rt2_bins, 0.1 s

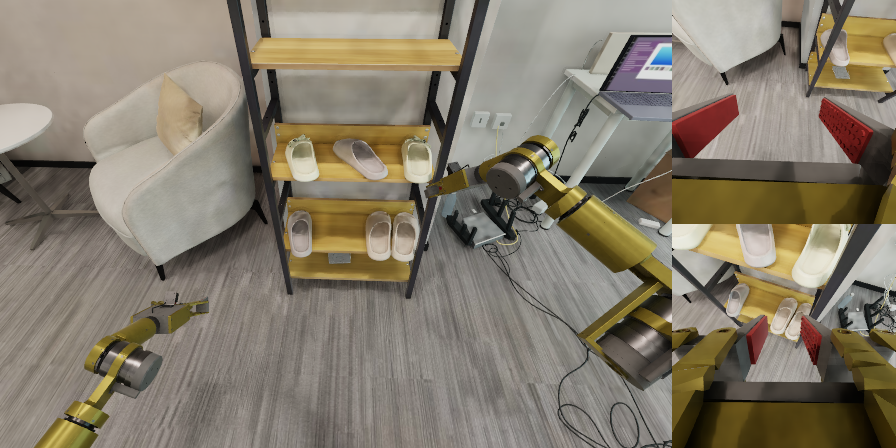R 755 -284 785, 63 20 -75, 31 -95 1, 37. L 565 410 538, 74 -1 -67, 0 -100 1, 83. Base. Camera 61 -1 1341, 71 -1 -70, -1 -100 0

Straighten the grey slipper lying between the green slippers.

0 128 128 128 128 128 128 137 128 128 128 128 128 128 0 132 128 129
